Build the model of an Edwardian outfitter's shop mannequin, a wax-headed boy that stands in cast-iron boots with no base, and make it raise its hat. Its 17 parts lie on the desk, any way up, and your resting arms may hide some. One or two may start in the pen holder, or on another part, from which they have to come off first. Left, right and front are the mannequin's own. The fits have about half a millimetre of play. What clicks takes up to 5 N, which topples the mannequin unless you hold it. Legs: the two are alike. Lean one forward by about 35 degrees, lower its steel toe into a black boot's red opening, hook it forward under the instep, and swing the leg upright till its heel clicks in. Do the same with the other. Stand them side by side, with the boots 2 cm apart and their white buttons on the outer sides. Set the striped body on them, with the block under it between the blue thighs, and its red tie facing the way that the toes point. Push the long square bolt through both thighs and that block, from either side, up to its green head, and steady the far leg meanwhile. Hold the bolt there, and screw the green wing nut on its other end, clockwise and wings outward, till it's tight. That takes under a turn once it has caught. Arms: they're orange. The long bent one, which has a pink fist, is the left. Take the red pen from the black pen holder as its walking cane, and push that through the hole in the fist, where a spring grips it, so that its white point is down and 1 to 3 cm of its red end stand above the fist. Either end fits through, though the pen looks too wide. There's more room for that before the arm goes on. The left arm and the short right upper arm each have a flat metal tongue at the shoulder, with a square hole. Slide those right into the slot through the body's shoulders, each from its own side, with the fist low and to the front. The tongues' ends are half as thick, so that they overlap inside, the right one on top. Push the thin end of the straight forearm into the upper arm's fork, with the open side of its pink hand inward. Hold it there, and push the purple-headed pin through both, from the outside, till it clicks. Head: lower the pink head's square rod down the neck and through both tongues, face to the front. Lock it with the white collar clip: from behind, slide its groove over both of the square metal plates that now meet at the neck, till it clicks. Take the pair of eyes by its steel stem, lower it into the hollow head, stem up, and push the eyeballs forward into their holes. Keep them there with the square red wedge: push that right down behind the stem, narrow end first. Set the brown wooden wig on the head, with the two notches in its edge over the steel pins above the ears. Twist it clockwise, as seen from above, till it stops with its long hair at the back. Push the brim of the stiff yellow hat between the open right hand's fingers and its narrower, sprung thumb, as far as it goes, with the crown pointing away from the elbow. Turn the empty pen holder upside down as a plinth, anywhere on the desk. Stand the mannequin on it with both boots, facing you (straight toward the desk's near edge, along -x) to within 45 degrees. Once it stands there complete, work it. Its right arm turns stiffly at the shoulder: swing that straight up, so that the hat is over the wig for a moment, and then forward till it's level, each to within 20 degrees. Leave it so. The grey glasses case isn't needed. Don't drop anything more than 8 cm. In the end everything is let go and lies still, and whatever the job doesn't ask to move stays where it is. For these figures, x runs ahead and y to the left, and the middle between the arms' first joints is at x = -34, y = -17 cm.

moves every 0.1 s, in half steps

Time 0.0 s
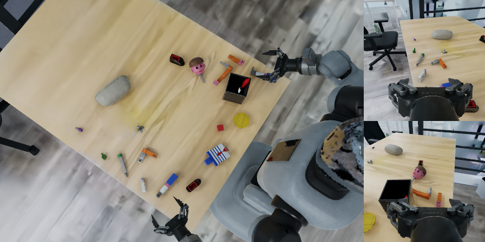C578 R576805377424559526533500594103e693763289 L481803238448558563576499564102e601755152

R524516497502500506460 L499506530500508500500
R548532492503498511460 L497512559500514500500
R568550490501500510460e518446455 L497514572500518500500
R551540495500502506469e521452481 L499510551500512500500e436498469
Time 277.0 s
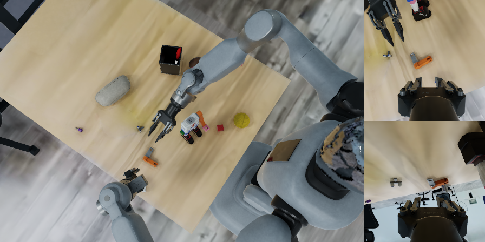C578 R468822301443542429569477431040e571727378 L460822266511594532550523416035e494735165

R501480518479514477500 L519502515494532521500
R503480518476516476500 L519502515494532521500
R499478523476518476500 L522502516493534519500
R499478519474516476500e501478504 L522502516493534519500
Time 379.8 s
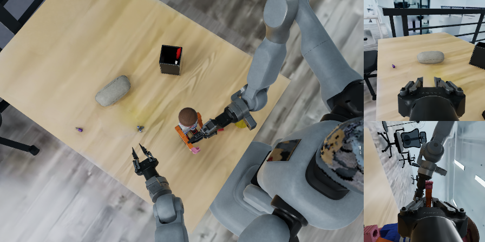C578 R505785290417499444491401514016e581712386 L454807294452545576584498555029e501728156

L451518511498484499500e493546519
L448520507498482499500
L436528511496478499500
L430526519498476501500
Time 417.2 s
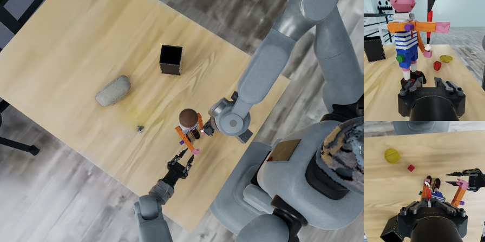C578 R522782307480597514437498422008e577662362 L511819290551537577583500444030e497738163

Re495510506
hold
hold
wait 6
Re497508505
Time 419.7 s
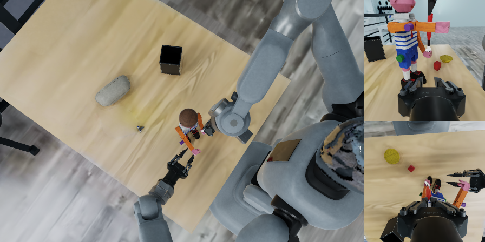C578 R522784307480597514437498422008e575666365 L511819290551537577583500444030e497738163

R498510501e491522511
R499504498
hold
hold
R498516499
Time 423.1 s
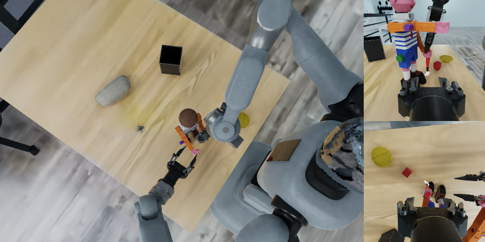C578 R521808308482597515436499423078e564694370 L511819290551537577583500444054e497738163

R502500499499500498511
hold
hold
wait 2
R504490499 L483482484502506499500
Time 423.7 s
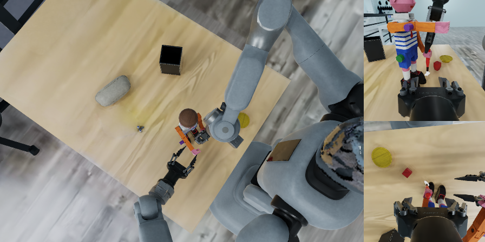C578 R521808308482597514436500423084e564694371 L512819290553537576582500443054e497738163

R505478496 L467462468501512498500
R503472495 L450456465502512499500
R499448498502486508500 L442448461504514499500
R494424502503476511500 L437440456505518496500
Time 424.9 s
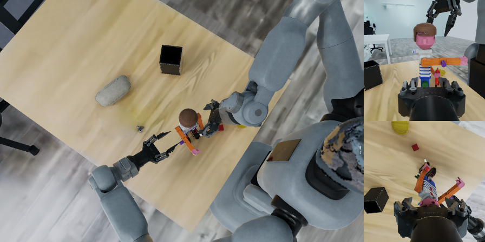C578 R516772309458591508475497403084e587673377 L495796301578527557559500419054e485745189

R491452505503484510500 L502500527
R492456502502482508500 L495504504
R492460502502484508500 L497502497e492480502
R492468502502488508500 Le490476503
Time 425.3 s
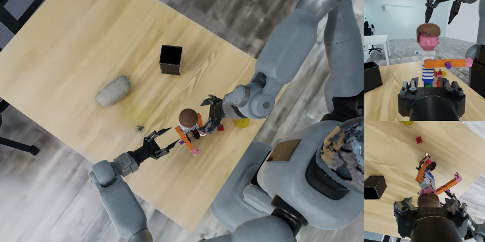C578 R514764310453588504486498401084e594671379 L495797303578527556558499419054e483745192

R496476501502490506500
R494482500501492504500
R489486499501492504500
R490488501501492504500
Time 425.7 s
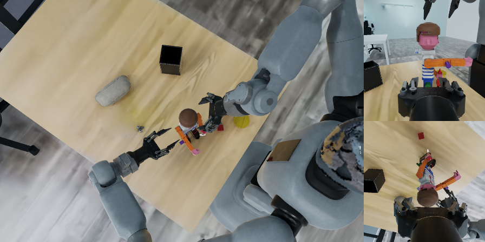C578 R513761310451587502493498400084e597671380 L495797302578527556558499419054e482743192

R490490503501492504500 Le491480505
R490490501501494504500 Le491478505
R490490501501494504500
R492490500501494504500
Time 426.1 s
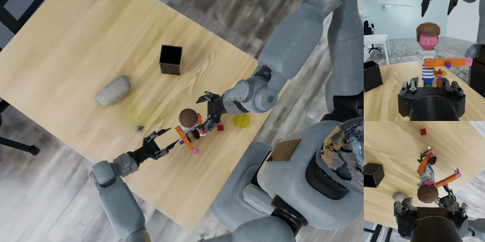C578 R511759310448586501498499400084e599671381 L495797302578527556558499419054e481741193

R496494499
hold
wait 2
L516506512
L532510524
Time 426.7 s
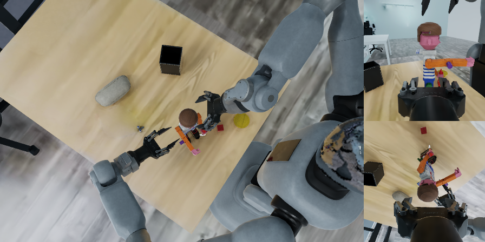C578 R511758310448585500498499400084e599671381 L496797304578528557559500419054e481741193

L544514527
L545514524
L530510516
L525508513
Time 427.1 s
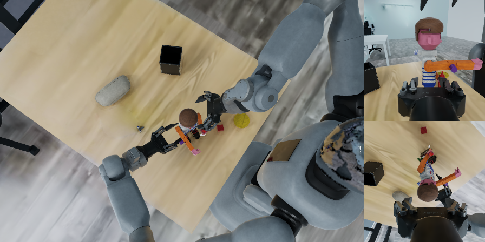C578 R511758310448585500498499400084e599671381 L502799308578527557559500419054e482742194

L523508514e495494512
L524508511e493494512
L519506509
L513504509
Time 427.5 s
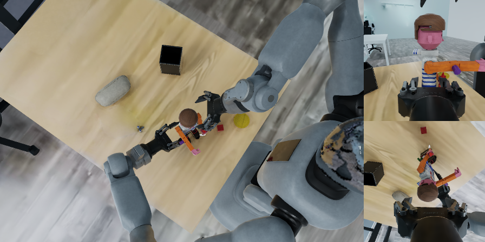C578 R511758310448585500498499400084e599671381 L506800310578527556559499419054e481742195

L512504507
L512504507
L515506508
L515506508
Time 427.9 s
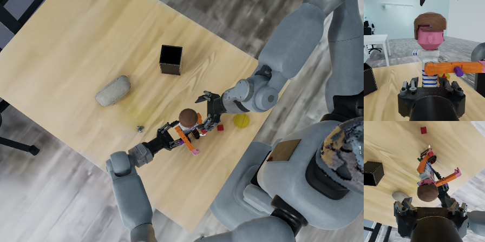C578 R511758310448585500498499400084e599671381 L508801312578527557559500419054e481742196

L512504505e495492510
L507504502e494492508
hold
hold
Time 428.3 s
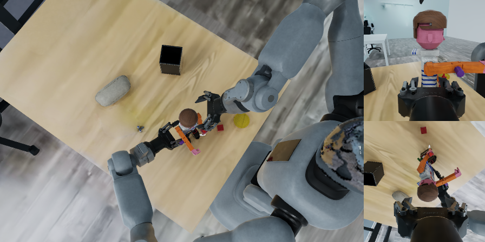C578 R511758310448585500498499400084e599671381 L509801312578527556559499419054e480741196

hold
hold
L502500499500502500460
L500500500500502500460
L498500501500500500460
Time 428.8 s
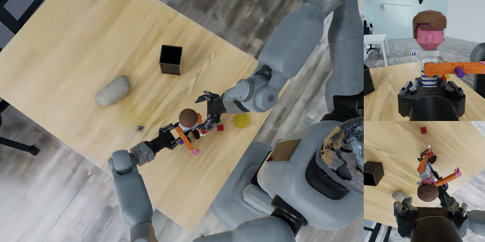C578 R511758310448585500498499400084e599671381 L509801312579527555558499418038e480741197

L498500501500500500464
L498500501500500500464
L498500501500500500464
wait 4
R488518502501496498500
R478532503503492495500
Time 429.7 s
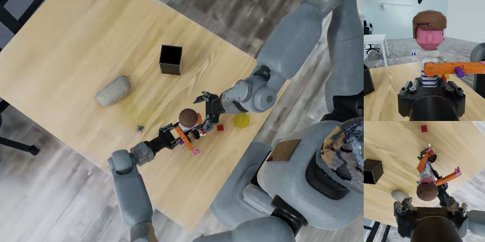C578 R509760310448585500501500400084e598672381 L509801312579527555558499418038e480741197

R485532505500494494500
R489526503
R489526503
R490526501
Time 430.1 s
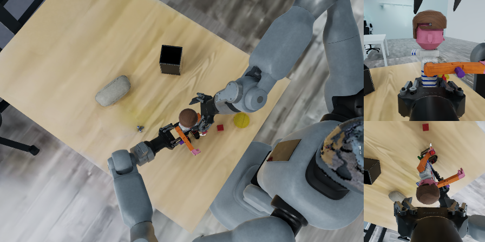C578 R506765310449586499503500400084e594675381 L509801312579527555558499418038e480741197

R492522500
R494516502
R495514504
R494514502
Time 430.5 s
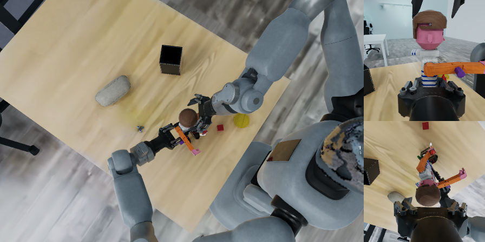C578 R504767310449586499503500400084e592676381 L509801312579527555558499418038e480741197

R494516502
R494516502
R497512503
R499508502
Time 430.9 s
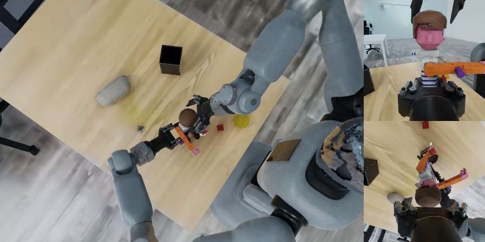C578 R503769310449586498503500400084e590677381 L509801312579527555558499418038e480741197

R501504502
R501504502
R501504502
R501504502
R501504502
R501504502
hold
R501500502500500500460
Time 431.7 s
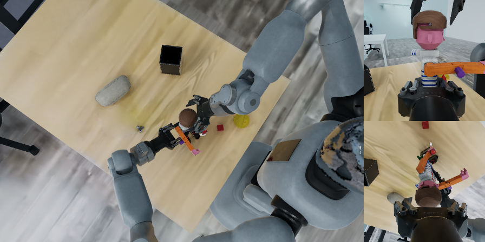C578 R503770310450586499503500400079e590677381 L509801312579527555558499418037e480741197

R501500502500500500460
R501500502500500500460
R500500500500502500460
R500500500500502500460
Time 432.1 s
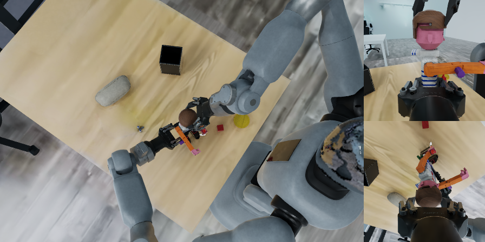C578 R503770310449586499503500400068e590677381 L509801312579527555558499418037e480741197

R500500500500500500460
R500500500
hold
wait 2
R502500499500484500504
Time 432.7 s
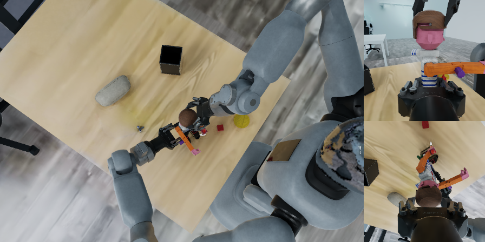C578 R503770310449586498505500400068e591678381 L509801312579527555558499418037e480741197

R502500499500470500500
R502502499499468498500
R500500500499468498500
R500500500500468500500
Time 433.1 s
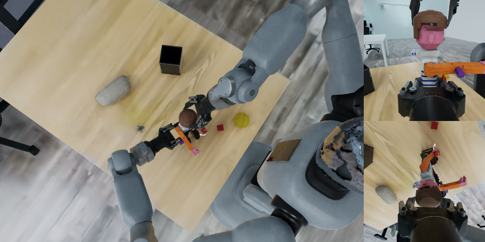C578 R504770310452586486530501405068e597681385 L509801312579527555558499418037e480741197

R501500502498468501500e529492506
R502500499498466499500e525480499
R503500503499466498500
R501500504499468498500
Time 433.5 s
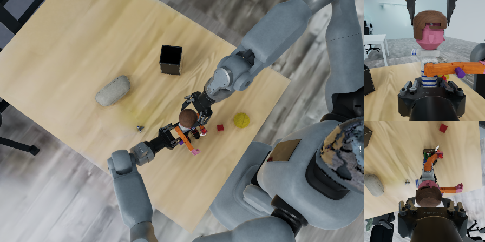C578 R504770309457586473554501416068e601681387 L509801312579527555558499418037e480741197

R501502502499468498500e507488496
R500500500500468500500e502468487
R501500504502468499500
R499500502499468498500
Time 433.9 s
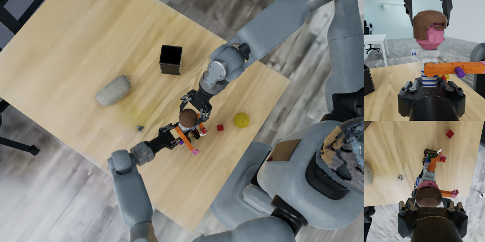C578 R504770309466587464573500432068e602678385 L509801312579527555558499418037e480741197

R500500500499466498500e486460475
R498500501500486500500e491448471
R499500504502508499500
R501500502502508499500
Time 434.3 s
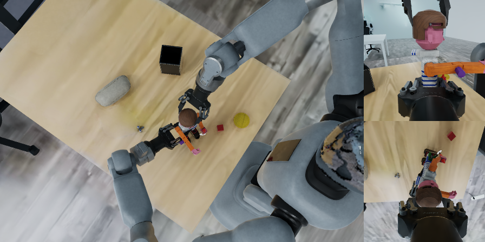C578 R504770309469587461577499437068e601672382 L509801312579527555558499418038e480741197

Re500486492
Re500488492
hold
hold
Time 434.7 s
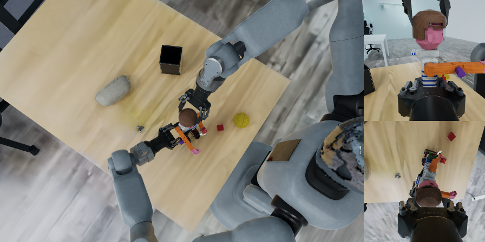C578 R504770309469587462577500436068e601671381 L509801312579527555558499418037e480741197

hold
R500494500
R499486498
R499480498e507460475
R499478498e507450469
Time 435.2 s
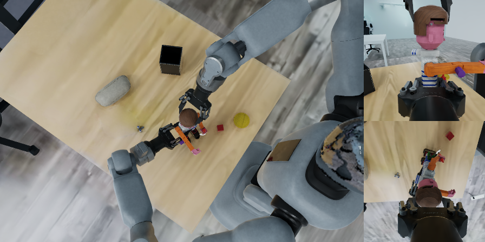C578 R505767308469587461577499436067e601667379 L509801312579527555558499418037e480741197

R499462504
R499448502
R496462501e516466476
R496482499e507476483
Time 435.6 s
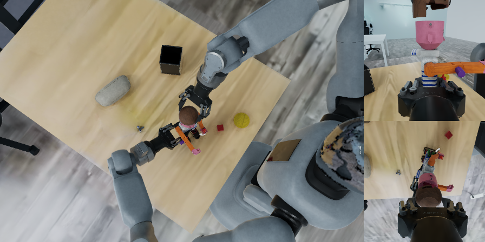C578 R505760309469587461577500437067e604661375 L509801312579527555558499418037e480741197

hold
hold
hold
R494498529498500507500
R490498557500498513500
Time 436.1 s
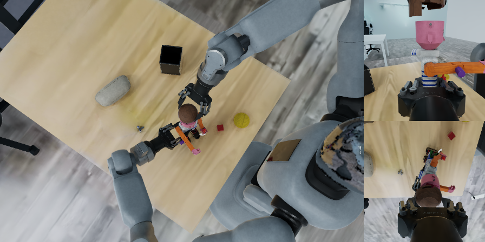C578 R504760312467586461578502437067e606660375 L509801312579527555558499418037e480741197

R490500576498498515500e546512520
R492498550499498511500e530504510
R491508555501500510500
R491514559500496513500
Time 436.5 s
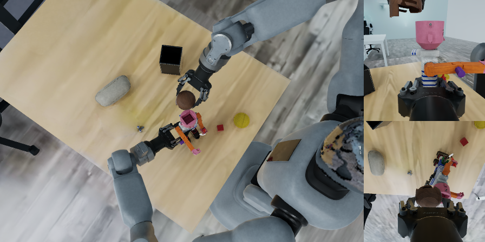C578 R502761324460583461579510440067e612663379 L509801312579527555558499418037e480741197

R490524572500498513500
R493516546500500506500
R496532528500498506500
R495552526501492510500
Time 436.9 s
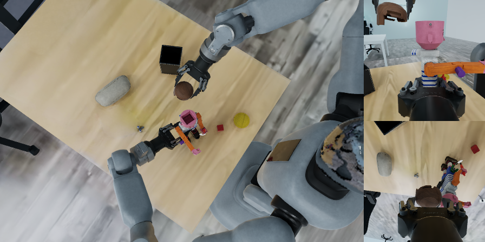C578 R500766333455580460580516442067e615668382 L509801312579527555558499418037e480741197

R499572532500494508500
R498550521
R500550513499496504500
R497560511502490508500
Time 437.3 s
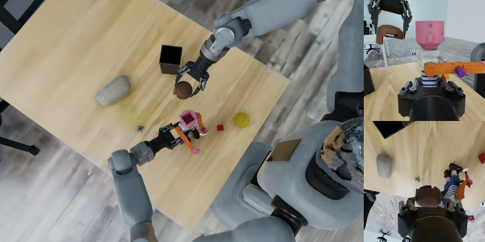C578 R500778337453578459582520446067e613674385 L509801312579527555558499418037e480741197

R502576512502490506500
R500552508501494504500
R499552504501494504500
R497562503502490506500
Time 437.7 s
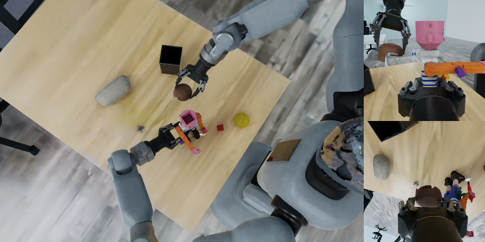C578 R500789338453577457584525452067e609680388 L509801312579527555558499418037e480741197

R503578503501488502500
R502554506501492502500
R500552506501490502500
R497564505501486502500
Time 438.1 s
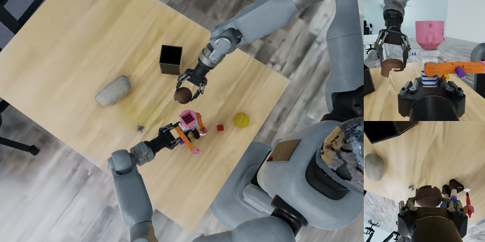C578 R500801339455576453587527459067e603686389 L509801312579527555558499418037e480741197

R500578506500486500500
R499554504500492500500
R499554504500494500500e465524496
R496558501500492500500e461530495
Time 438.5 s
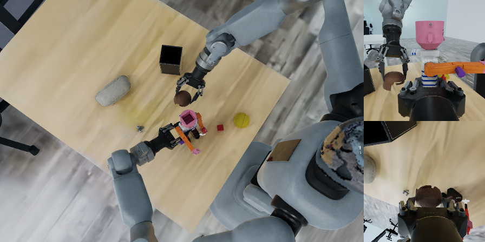C578 R500813339458576450590527466067e596692389 L509801312579527555558499418037e480741197

R503566503501494498500
R499552504500496500500
R499532502
R499526502
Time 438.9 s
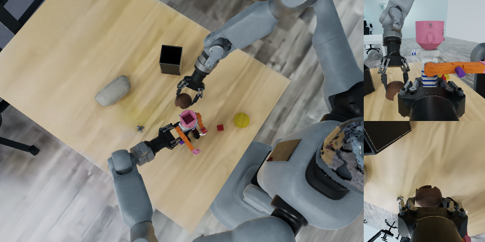C578 R500823340460576449591526468067e591698389 L509801312579527555558499418037e480741197

R498524499
R499526498
R500520500
R500516500
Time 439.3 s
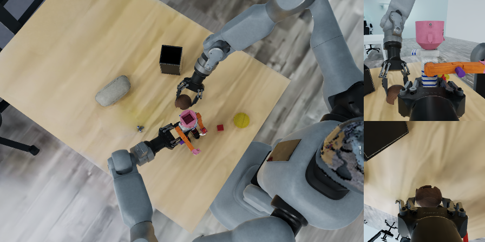C578 R500827340460576449591526468067e589701389 L509801312579527555558499418037e480741197

R499514498
R499514498
R500514500
R500514500
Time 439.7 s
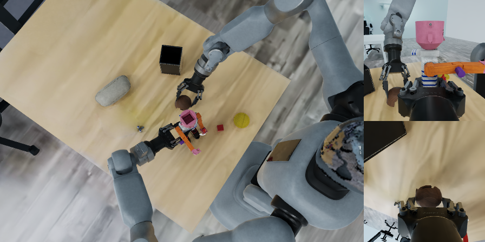C578 R500830340460576449591526468067e588702388 L509801312579527555558499418037e480741197

R500508500
hold
hold
hold
R499508498
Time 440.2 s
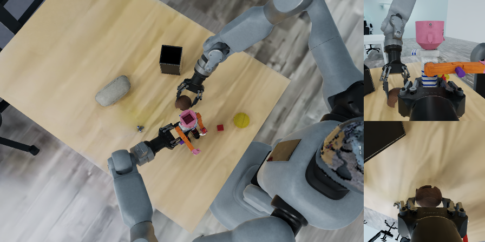C578 R500830340460576449591526468067e588703388 L509801312579527555558499418037e480741197

R499516498499498498500
R499516498
R498508501
R500508500
